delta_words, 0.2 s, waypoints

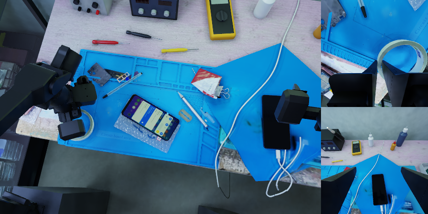R 315 558 187, 10 63 77, 99 1 -14, 86. L -246 804 215, 0 100 1, 28 1 -96, 7. Camera 848, 0 96 27, 100 0 0

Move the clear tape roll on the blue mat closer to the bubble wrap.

L right 26 down 12 away 1 tipaway 0 close 7
